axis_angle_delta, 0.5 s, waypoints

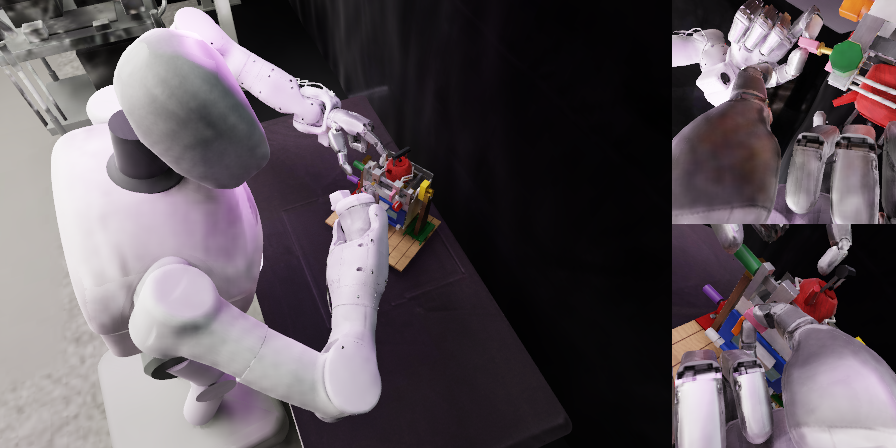R 458 41 204, 37 92 -9, 21 1 98, 4, tips -43 -88 190, -43 -100 191, -27 -77 96, -7 -80 91, 11 -88 81. L 469 78 249, -8 -84 -53, 93 -25 26, 68, tips -57 57 196, -57 137 197, -27 77 97, -6 80 92, 12 87 83. Camera 120 -559 1063, 22 52 -83, 92 -40 -1

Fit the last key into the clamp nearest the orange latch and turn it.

right position: -0.1 0.3 -0.1; rotation: 0.44 -0.74 -0.51 6.2; gripper: 0.0; middle: 0.0 0.0 0.0; ring: 0.0 0.0 0.0; little: 0.0 0.0 0.0
left position: 0.0 0.0 0.0; rotation: -0.22 0.46 0.86 0.1; gripper: 7.0; thumb: 0.0 0.1 0.0; index: 0.0 0.0 0.0; little: 0.0 0.0 0.0
